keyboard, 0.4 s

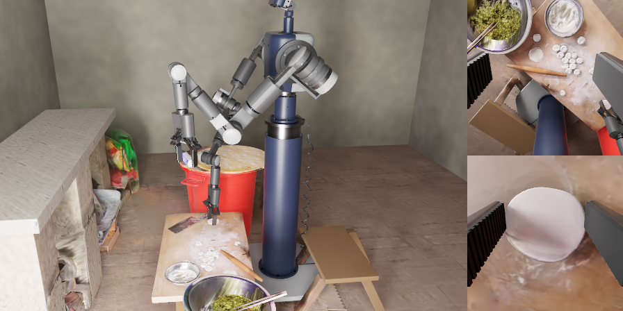R -114 1058 1901, -8 100 -4, -42 0 91, 61. L -170 549 1411, 6 100 -2, -73 5 68, 74. Camera 1084, 0 34 94, 100 0 0

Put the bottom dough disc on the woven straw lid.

R> d1 r10 x3
